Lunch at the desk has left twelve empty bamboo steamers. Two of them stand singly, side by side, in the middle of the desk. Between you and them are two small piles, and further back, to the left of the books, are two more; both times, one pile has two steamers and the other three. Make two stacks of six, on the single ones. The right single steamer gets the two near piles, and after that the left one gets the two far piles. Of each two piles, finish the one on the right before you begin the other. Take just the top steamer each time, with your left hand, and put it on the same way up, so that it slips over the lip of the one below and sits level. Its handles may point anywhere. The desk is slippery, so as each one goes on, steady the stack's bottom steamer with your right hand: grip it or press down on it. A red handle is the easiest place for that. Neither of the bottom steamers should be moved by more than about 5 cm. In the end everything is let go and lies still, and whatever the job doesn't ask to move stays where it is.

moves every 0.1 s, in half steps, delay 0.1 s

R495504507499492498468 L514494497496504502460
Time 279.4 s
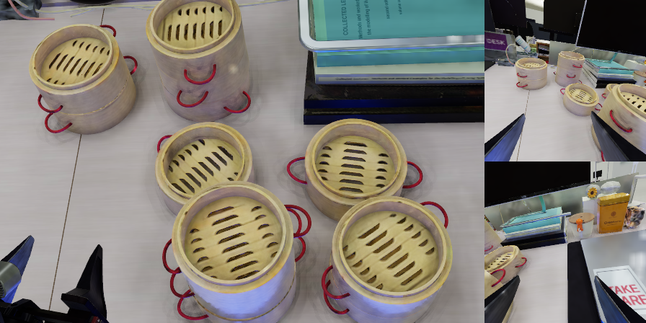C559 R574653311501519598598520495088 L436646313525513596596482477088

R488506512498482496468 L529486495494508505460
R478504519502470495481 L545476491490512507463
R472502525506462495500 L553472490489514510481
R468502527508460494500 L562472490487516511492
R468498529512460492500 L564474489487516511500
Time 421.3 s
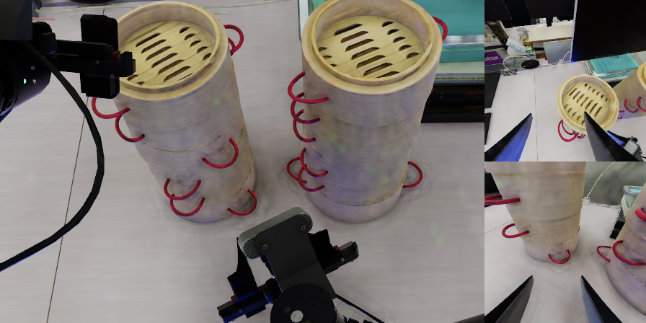C559 R487669325460529587591499542055 L452597342516559579598500480069

done
